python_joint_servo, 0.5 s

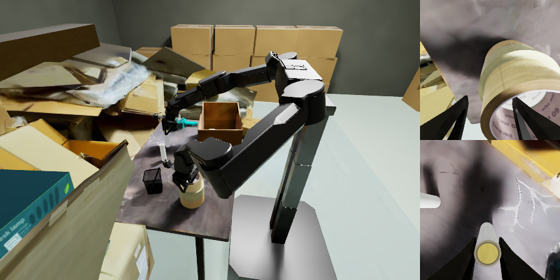R joints -67 22 88 -43 -75 13 46, 635 -175 104, 33 24 -91, 58 -81 0, 28. L joints 72 -49 -103 102 89 36 -61, 401 257 124, 0 2 -100, -32 -95 -2, 54. Camera 216 869 793, 11 -82 -56, -99 -14 0
right.servo_j([-1.165, 0.391, 1.531, -0.747, -1.310, 0.228, 0.794])
right.gripper.move(0.028)
left.servo_j([1.251, -0.851, -1.806, 1.774, 1.545, 0.637, -1.070])
left.gripper.move(0.054)

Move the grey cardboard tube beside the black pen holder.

right.servo_j([-1.193, 0.423, 1.520, -0.828, -1.321, 0.193, 0.841])
right.gripper.move(0.019)
left.servo_j([1.301, -0.875, -1.794, 1.824, 1.548, 0.654, -1.124])
left.gripper.move(0.056)
